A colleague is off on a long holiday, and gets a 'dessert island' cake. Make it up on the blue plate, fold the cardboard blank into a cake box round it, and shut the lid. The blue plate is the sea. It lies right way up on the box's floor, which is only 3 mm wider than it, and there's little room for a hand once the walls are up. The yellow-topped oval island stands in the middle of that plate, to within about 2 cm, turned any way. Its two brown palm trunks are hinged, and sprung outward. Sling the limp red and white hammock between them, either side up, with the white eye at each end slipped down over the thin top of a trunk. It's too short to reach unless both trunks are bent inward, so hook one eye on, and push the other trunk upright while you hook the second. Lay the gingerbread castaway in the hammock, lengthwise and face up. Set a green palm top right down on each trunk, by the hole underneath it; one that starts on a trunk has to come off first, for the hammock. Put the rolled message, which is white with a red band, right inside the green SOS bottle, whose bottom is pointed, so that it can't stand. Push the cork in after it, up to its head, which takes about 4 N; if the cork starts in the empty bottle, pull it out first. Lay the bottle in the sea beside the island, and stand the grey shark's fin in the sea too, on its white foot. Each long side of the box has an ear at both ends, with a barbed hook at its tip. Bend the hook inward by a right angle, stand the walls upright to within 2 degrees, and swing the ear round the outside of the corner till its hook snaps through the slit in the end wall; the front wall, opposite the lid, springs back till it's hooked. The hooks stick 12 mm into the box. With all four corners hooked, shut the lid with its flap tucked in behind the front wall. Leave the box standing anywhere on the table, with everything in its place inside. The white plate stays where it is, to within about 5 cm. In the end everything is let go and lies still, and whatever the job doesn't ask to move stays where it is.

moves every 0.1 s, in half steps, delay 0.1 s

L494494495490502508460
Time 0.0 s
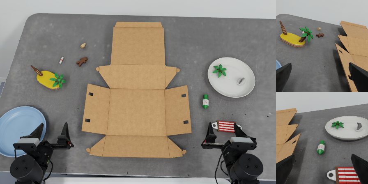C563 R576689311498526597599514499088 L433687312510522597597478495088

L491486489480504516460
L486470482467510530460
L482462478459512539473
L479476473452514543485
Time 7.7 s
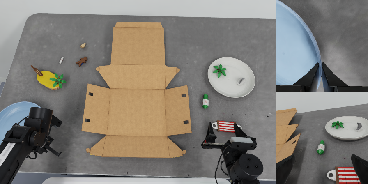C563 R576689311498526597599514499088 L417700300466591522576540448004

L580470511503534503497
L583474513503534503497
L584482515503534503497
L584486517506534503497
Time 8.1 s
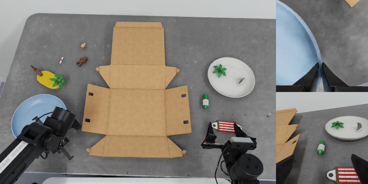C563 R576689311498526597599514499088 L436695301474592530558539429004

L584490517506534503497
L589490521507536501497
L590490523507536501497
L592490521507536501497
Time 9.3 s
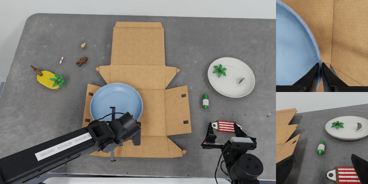C563 R576689311498526597599514499088 L487699308502592540492540409004

L570518515504526498497
L551510512503520497497
L529500510503510497497
L516496509506504497497
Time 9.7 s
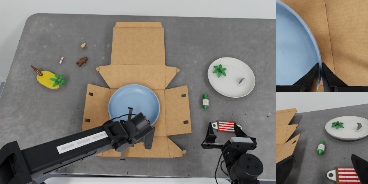C563 R576689311498526597599514499088 L495703309507592539481540410004

L510494507
L507494507
L503496506
L502496507
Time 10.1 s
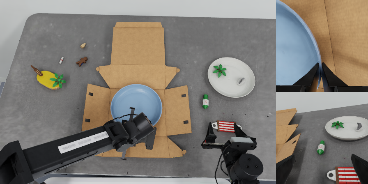C563 R576689311498526597599514499088 L497703309509591540480541411004

L502496507
L503494508
L503494508
L502494507
L502494507
L503494508
L502494507
L503494506
L505494507
L503494508
L502494507
L502496507
L503494508
L503494508
L502494507
L503494506
L503494506
L502494507
L503494508
L502508510
L502518513501500499497
L502524513
L503520511
L503510508
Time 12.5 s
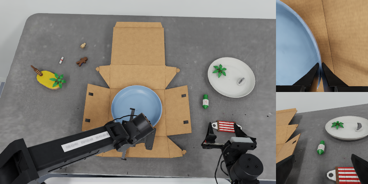C563 R576689311498526597599514499088 L497706310509592539479540411004

L505502507
L505498507
L504498504
L504498504
L503498506
L503498506
L504498504
L504498504
L503498506
L503498506
L504498504
L504498504
L503498506
L503498506
L503498506
L503498506
L504498504
L504500504
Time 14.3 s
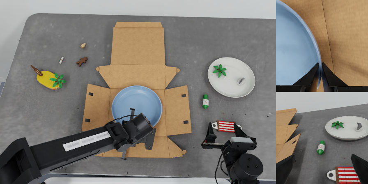C563 R576689311498526597599514499088 L497707310510591539479540411004

L502500504
L502498504
L502498504
L502498504
L503498503
hold
L501502501
L500508503
L499514501
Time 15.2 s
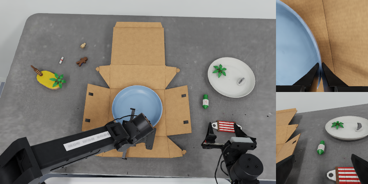C563 R576689311498526597599514499088 L497708310510591540479541411004

L499516499
L500508500
hold
hold
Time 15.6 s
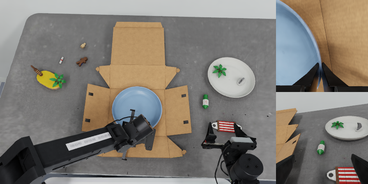C563 R576689311498526597599514499088 L497709310510591540479541411004

hold
L499500501500500500521
L499500501500500500521
L500502500500500500515
hold
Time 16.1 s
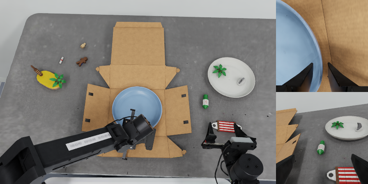C563 R576689311498526597599514499088 L497709311510591540480542411022

L498502496
L498504496
L498504496
L497504494
L497504494
L497504494
L498502496
L498502496
L498502496
L498502496
L497502497
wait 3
L498478490
L496454483
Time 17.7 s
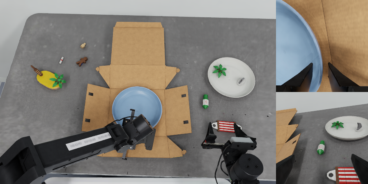C563 R576689311498526597599514499088 L497709310509591540479542411023

L483432489501494499500
L470424494503486497500
L433446526507468498500
L406468555513454498500
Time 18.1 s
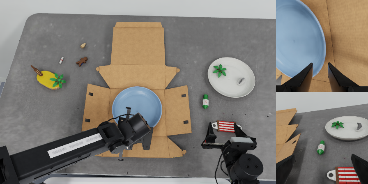C563 R576689311498526597599514499088 L491696310508590543487543411023

L390482570517446496500
L391482569518448495500
L394480571520448493500
L396480573520446493500
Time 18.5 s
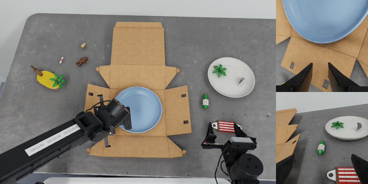C563 R576689311498526597599514499088 L470693323493585552518552417023

L397480571520446493500
L397478571520448493500
L394476571521448495500
L396476573521446495500
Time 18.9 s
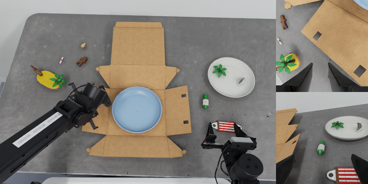C563 R576689311498526597599514499088 L449691336476580555546559434023

L407476569521452495500
L416478562520456493500
L438482547515468495500
L458486534511478497500
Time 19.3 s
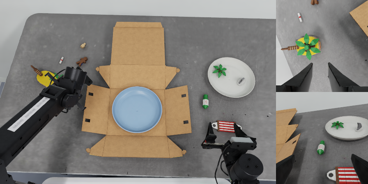C563 R576689311498526597599514499088 L432688347462575554563563455023

L480490519507488498500
L495492512506494500500
L500492506
L500492506
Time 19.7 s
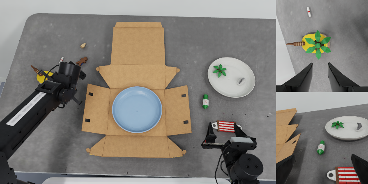C563 R576689311498526597599514499088 L430688348460575553565564459023

L500492506
L500492506
L500494506
L499496504
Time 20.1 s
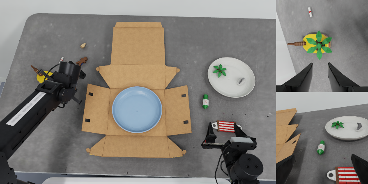C563 R576689311498526597599514499088 L430687349460574554566564460023

L499498504
L500498503
L500498503
L500498503
L500498503
L500498503
L500498503
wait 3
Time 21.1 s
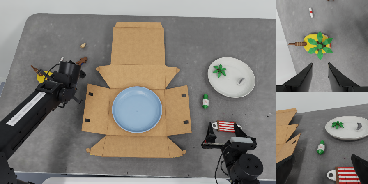C563 R576689311498526597599514499088 L430687349459574554566565461023

hold
L496510516
L491522530
L490532537501500499500
L489532539
L493526531
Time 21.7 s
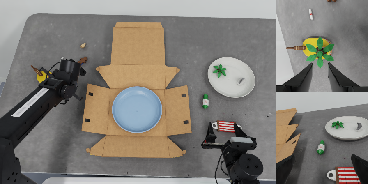C563 R576689311498526597599514499088 L428691354459574554566565462023

L494520522
L494516516
L494516513
L498510509
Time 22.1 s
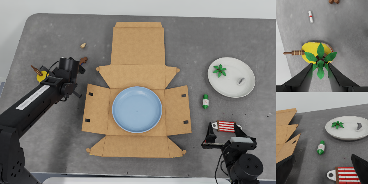C563 R576689311498526597599514499088 L426695358459573554566565462023

L502506504
L503504500
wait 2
L503504500
L501504499
hold
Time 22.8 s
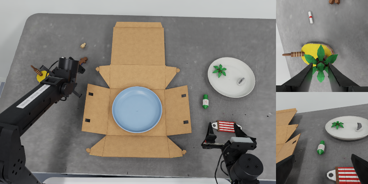C563 R576689311498526597599514499088 L426696359460573555566565462023

hold
L501502499500500500477
L501502499500500500477
L501502499500500500489
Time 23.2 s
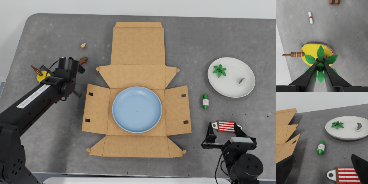C563 R576689311498526597599514499088 L426696359460573555566565462010

L500504497499500501491
L500502497499500501491
L499502499499500501491
L499502499
L499502499
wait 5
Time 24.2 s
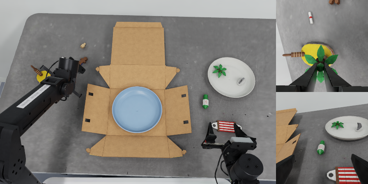C563 R576689311498526597599514499088 L426696359459573555566565462010

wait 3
L501498499494500489491
L500494500486500479491
L501488499486498479491
L507484495489498485491
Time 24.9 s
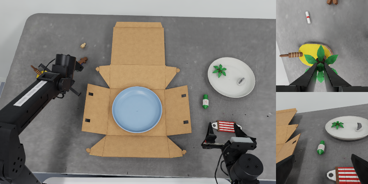C563 R576689311498526597599514499088 L426695359465579551570558459010

L510480492497498492491
L511476494
L512468492
L515462495
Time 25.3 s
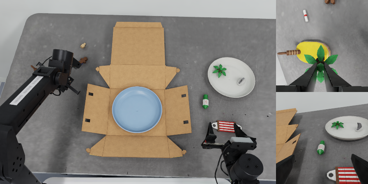C563 R576689311498526597599514499088 L428691358468582547573553457010

L510472495
L501486499
L499492501
L500492503
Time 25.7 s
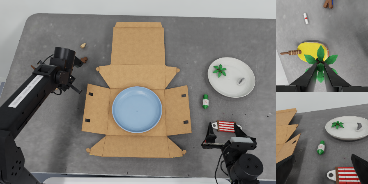C563 R576689311498526597599514499088 L430689357469582547573553457010

L497492503
L497492503
L500492503
L500492503
L497492503
L497492503
L499492504
L500492503
L500492503
L497492503
L497492503
L500492503
L500492503
L497492503
L497492503
L500492503
L500492503
L499492504
L497492503
L499492504
L500492503
L504476490497494486491
L507458474490490472491
L515468454482484454491
L523490437476482440491
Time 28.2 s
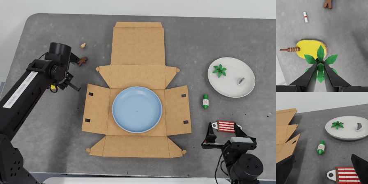C563 R576689311498526597599514499088 L431683353478589541582539459010

L523544442475484445491
L522582455482486454491
L517594475489490471491
L512582492496494480491
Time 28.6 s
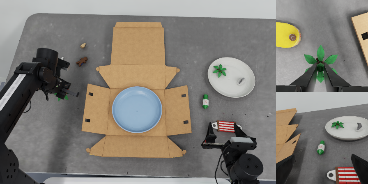C563 R576689311498526597599514499088 L434696343502597525593507464010

L507560504502498489491
L503548506504498496491
L503530508
L502522507
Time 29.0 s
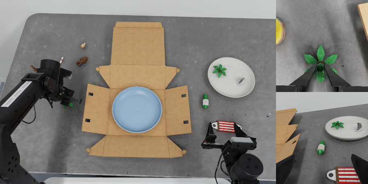C563 R576689311498526597599514499088 L434707343506597525594504465010

L500510506
L500504503
hold
hold
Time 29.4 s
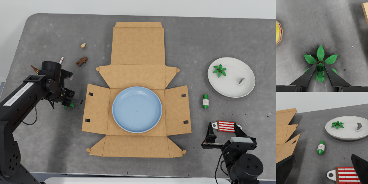C563 R576689311498526597599514499088 L434708343506596526594504465010

L499500501501500499514
L499500501501500499514
L501500501501500499511
hold
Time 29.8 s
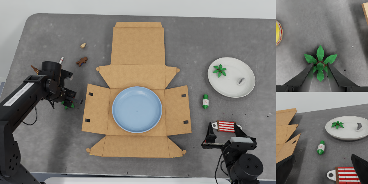C563 R576689311498526597599514499088 L434708343506596526594504465022

hold
hold
hold
hold
hold
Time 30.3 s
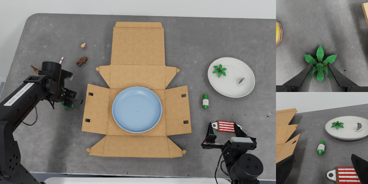C563 R576689311498526597599514499088 L434708343506596526594503465022

hold
R498508511487502499460 L500478494500500500540
R494516524476504497460 L498456490500500500540
R492522541463508496467 L491434492499490499540
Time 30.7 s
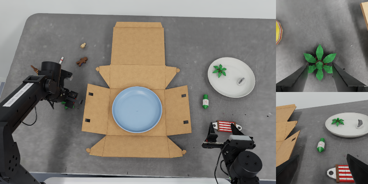C563 R575692313498536593599513498054 L434705342506596526594503465055

R491526551456510495486 L486426495499482499529
R488530557450512495495 L475454510494460497517
R488534557447512495500 L467482527490442496506
R491538549449510497500 L462502536487432496500
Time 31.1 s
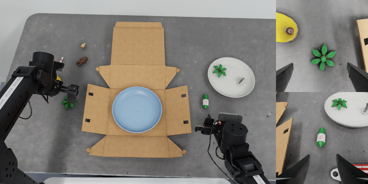C563 R572696322503561579599507491040 L432695345505596526598500481083

R493540537452510497500 L462506536488430495500
R495530520463508496500 L462504536490430496500
R499522510473506497500 L461504537490428496500
R501514501486504498500 L462504536490428496500
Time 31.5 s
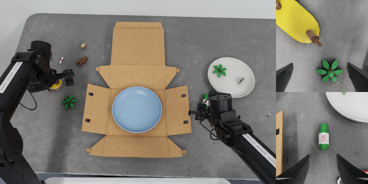C563 R570701330508580560599502485040 L425696353498598520597497524083

R503510497493504499500 L460506534490428496500
R504506496 L460506534489430498500
R503504497 L462506533489430498500
R503504497 L464506527489436498500
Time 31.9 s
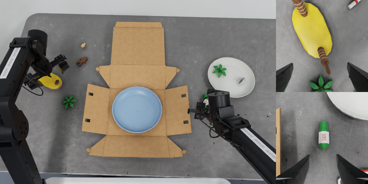C563 R570702330508582557599501484040 L418697363494599512573496568083

R503504497 L467506521489442498500
R504504498 L476506511490458499500
R504504498 L485506502492472500500
R504504498 L491502498494486503500
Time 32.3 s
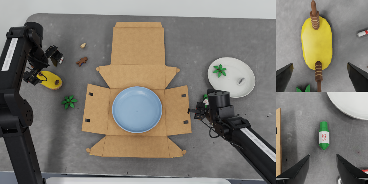C563 R570702330508582557599501484040 L414698368494600507553497585083

R503504497 L493502496496494504500
R503504497 L493502496
R503504497 L493504496
R503504497 L493504496
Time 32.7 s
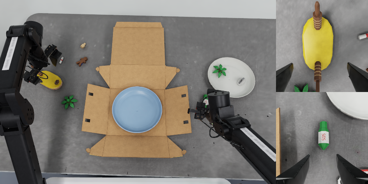C563 R570703330509582556599501484040 L414697368494600506549497587083

R503502497 L494504497
R501502499 L494504497
L494504495
L494502495
R503504497 L494502495
R501504499 L494502495
L494502497
L494502495
L494502495
L494502495
L494502495
L494502495
L494502495
L494500495
L494502495
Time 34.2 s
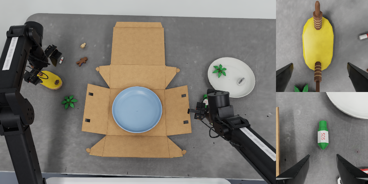C563 R571703330509582556599500483040 L414698368494600506549498587083

L497502497
L497500497
L497500497
L496500499
L496500499
L497502497
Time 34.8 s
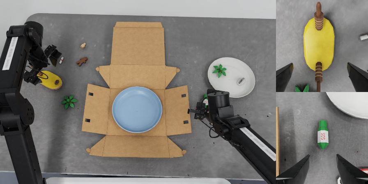C563 R571703330509582556599500483040 L413697368493600506549498587083

L497504497
L497502497
L497502497
L497502497
L492522500
L485540502
L480554507499502501500
L478558509
